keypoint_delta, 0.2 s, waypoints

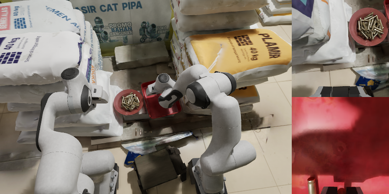R 77 1166 709, -5 97 22, -97 0 -25, 9. L -301 829 440, 0 100 5, 100 0 2, 17. Camera 1302, -2 87 50, 100 2 0

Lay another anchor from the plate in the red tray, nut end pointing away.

R499506503494499500503499502 L500500500504500500495500500
